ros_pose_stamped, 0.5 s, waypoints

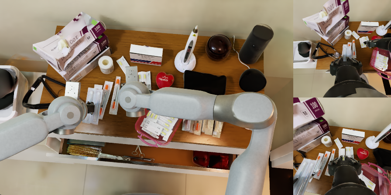R 548 57 55, 47 4 -88, 9 -100 0, 10. L 446 221 110, 38 -2 -93, -7 -100 0, 16. Camera 86 -5 1305, 31 1 -95, 3 -100 0
right_pose: {position: {x: 0.5480, y: 0.0571, z: 0.0554}, orientation: {x: -0.969, y: -0.045, z: -0.241, w: 0.009}}
right_gripper: {position: 0.0104}
left_pose: {position: {x: 0.4456, y: 0.2206, z: 0.1100}, orientation: {x: 0.981, y: -0.033, z: 0.193, w: 0.006}}
left_gripper: {position: 0.0164}

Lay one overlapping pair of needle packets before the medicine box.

right_pose: {position: {x: 0.5472, y: 0.0605, z: 0.0192}, orientation: {x: -0.970, y: -0.045, z: -0.240, w: 0.010}}
right_gripper: {position: 0.0000}
left_pose: {position: {x: 0.4457, y: 0.2207, z: 0.1100}, orientation: {x: 0.981, y: -0.033, z: 0.192, w: 0.006}}
left_gripper: {position: 0.0000}
